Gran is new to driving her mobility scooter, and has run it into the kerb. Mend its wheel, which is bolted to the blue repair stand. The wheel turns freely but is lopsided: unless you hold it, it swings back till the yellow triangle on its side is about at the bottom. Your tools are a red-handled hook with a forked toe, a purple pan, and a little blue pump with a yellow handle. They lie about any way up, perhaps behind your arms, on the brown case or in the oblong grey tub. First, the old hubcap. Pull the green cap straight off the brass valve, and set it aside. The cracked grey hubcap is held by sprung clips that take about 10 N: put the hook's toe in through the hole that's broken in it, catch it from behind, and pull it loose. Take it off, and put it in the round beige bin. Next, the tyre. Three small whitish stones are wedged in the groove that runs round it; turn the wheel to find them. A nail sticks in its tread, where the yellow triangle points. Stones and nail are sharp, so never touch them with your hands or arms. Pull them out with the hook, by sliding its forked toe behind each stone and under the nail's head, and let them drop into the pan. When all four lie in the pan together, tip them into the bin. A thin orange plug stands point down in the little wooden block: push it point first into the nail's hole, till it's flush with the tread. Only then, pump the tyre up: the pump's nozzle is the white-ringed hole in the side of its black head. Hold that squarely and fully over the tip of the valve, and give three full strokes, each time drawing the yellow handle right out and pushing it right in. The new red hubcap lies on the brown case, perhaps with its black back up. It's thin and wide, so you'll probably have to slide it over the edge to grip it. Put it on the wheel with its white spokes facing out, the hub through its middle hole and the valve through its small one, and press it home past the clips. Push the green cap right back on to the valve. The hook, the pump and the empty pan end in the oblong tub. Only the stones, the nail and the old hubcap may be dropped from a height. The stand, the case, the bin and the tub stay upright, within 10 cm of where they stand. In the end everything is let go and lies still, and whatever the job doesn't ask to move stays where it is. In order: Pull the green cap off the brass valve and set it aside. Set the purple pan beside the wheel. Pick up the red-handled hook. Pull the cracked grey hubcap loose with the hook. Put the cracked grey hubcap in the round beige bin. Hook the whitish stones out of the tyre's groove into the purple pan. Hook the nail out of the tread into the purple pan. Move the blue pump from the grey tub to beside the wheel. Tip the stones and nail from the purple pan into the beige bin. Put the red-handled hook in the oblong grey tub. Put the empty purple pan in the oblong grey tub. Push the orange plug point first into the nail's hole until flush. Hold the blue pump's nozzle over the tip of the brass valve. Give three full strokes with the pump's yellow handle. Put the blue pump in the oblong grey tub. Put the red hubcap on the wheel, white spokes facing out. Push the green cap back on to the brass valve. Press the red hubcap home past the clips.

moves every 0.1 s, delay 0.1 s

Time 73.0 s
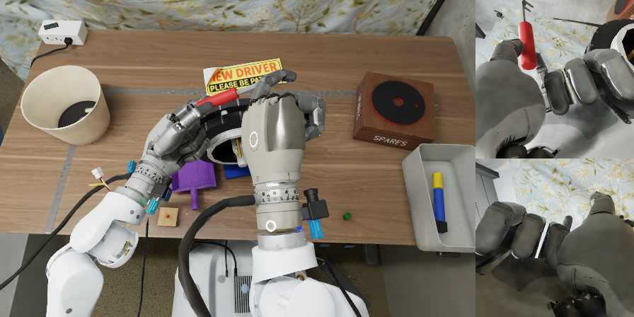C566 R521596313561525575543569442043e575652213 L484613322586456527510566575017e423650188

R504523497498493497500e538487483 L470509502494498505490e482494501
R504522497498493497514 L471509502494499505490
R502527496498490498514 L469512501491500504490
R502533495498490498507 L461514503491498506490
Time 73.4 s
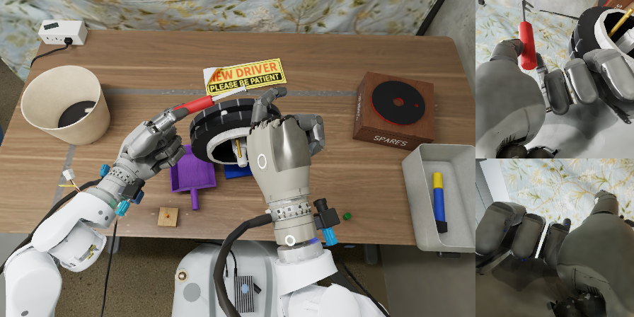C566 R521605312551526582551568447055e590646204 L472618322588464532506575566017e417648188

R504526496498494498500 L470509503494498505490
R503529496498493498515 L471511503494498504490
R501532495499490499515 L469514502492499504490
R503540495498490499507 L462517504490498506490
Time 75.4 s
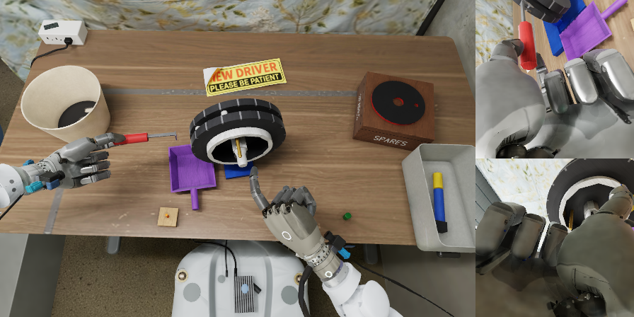C566 R520658304505518598571569484091e610630192 L434649324595506531487597521017e380618202

R499504509 L509504499
R499504508 L509505498
R499504507 L509503500
R499503507501499500500 L508501501
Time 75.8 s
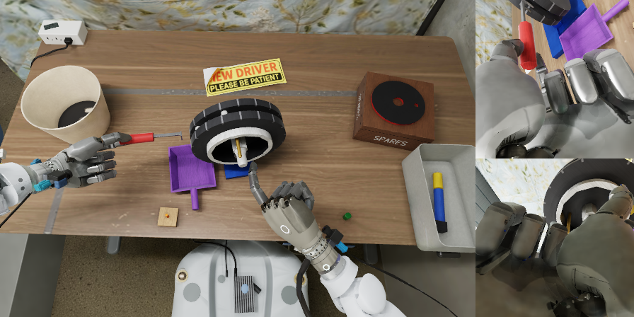C566 R519659307505518598571569484091e609632194 L437651324595507531486597520017e379616203

R499503507 L508500501
R500503506 L507500501
R500502502 L504500500e498497501
R500502500 Le498496500
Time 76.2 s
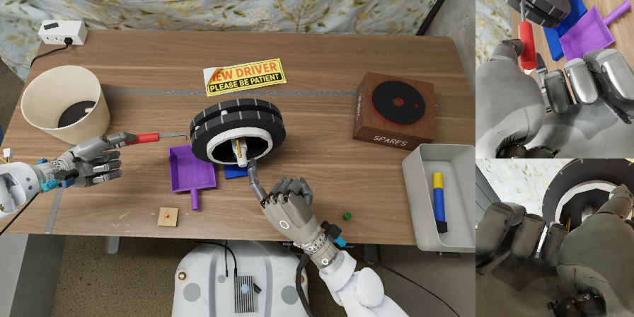C566 R519659309504516599571569485091e608633195 L440651325595507531486597521017e379616204

R500502500
R500502500
R500502500
hold
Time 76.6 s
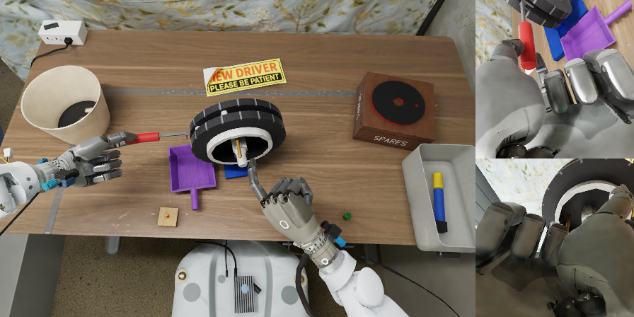C566 R519659309504517599571569485091e608633196 L440651325595507531486597521017e378615204

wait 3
R499501511499500500500 L501501502497500500490
R499501521498499499500 L502502503495499501490
R494497523 L500501504497499502490
R491494519 L499499503
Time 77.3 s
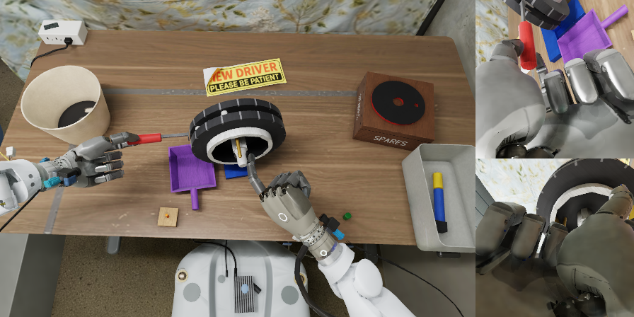C566 R518660315503519598572568484091e607634198 L441652325595509531485598516017e378614206

R492495511 L499499502
R491497504
R490499500
R489500498
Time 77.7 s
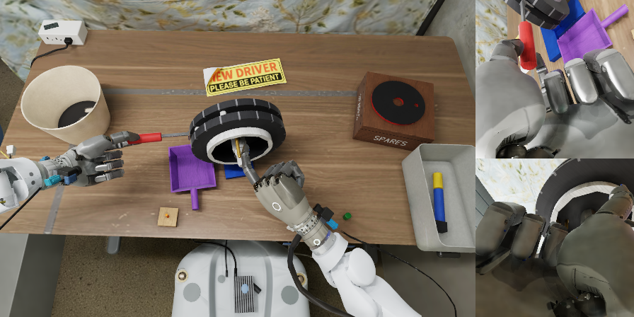C566 R515659317504518598572568485091e605636200 L441652325595509531485598516017e378614207

R490500498
R494499499
R494499499
R493500499
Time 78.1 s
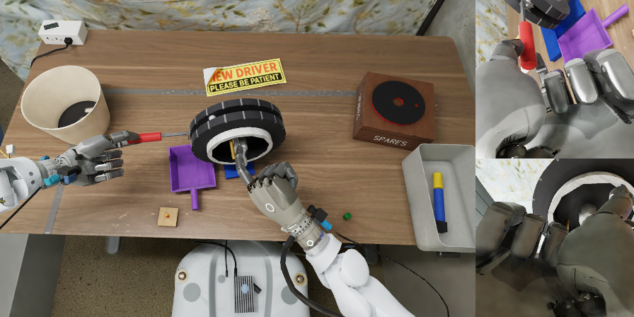C566 R512660317504519598572568484091e604637200 L440651325595509531485598516017e378614207

R491501498
R493502498
R496501499
hold
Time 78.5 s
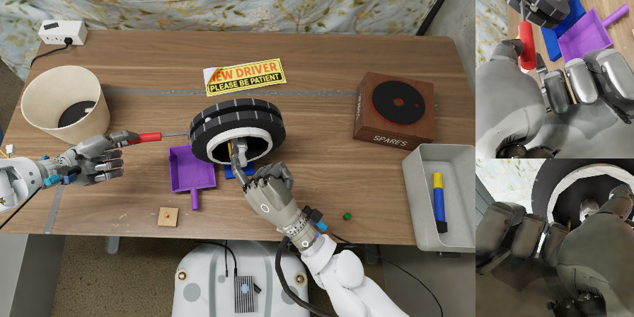C566 R510659317504518598572568485091e602638200 L440651325595509531485598516017e378614207

hold
hold
L500497498499499501490
L500495497498498503490
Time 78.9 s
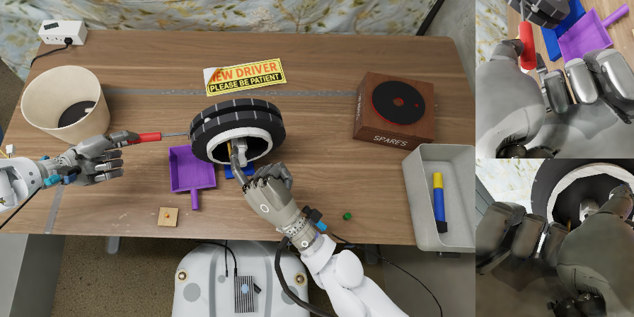C566 R510659317504518598572568485091e602639200 L440651325594510532485598515017e378613207

L502496498499499503490
L504499500
L506500500
L506500500
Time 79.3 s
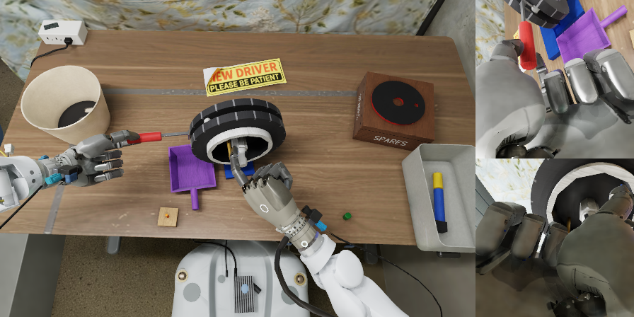C566 R510660317504518598572568485091e602639200 L441650325594513533482597513017e377612207

L504500500
L502500500
hold
hold
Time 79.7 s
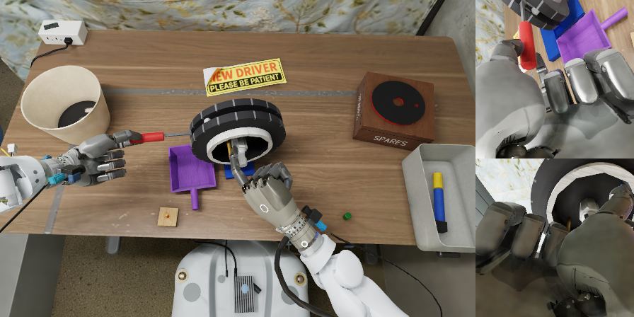C566 R510660317504518598572568485091e602639200 L442650325594513532482597514017e377613208

L507501501
L512502502500500499490
L512506501
L508509501
L504511500
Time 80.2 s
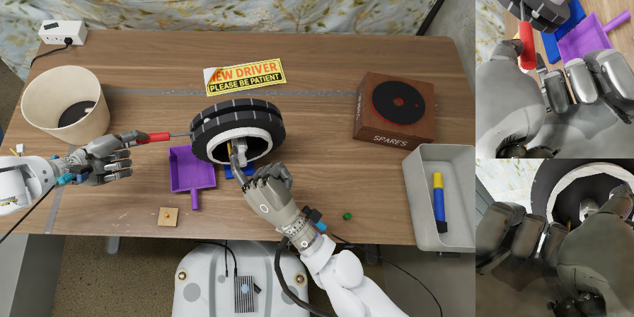C566 R509660317504518598572568485091e602639200 L446653326594512533483598514017e378614209

L502512500e500500499
L497508499e498497498
L492504497
L489501498
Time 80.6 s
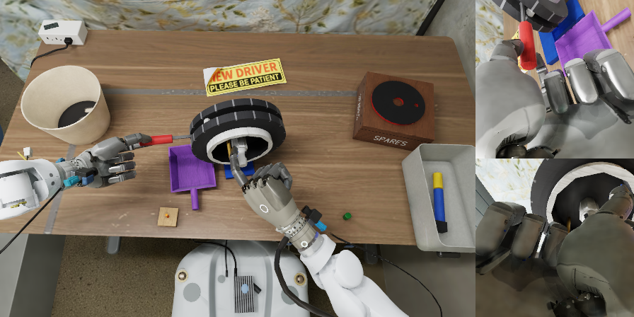C566 R509660317504518598572568485091e602639200 L446655325594511532484598514017e378614208

L489501498
L485500500
L487500498
L489500499
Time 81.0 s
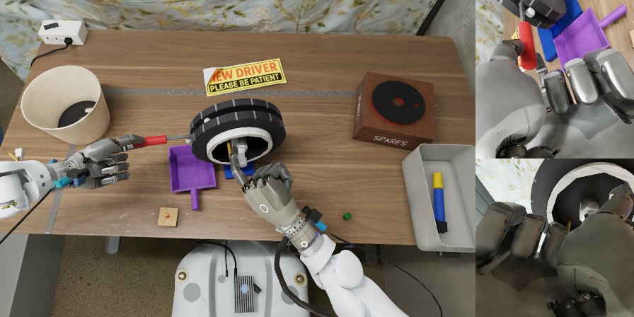C566 R509659317504518598572568485091e602639200 L441655325594512532483598514017e377613207

L494493499
L497486499
L498489500
L499497500
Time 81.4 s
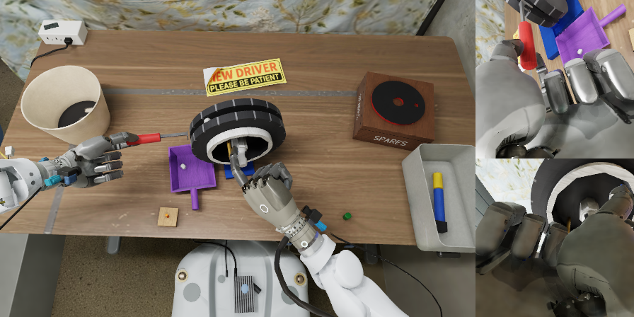C566 R509660317504518598572568485092e602639200 L440651325594512533483598514017e377611206

hold
hold
R493504499 L501501499499501500490
R487507498
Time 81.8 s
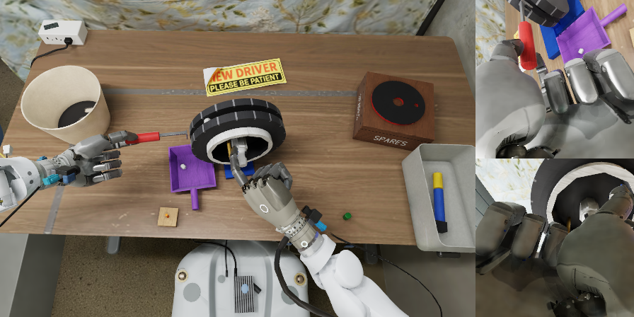C566 R509660317504518598572568485092e601639200 L440651324594512532483598513017e376611207

R487508498500501501500
R490509498
R493508499
R494507499
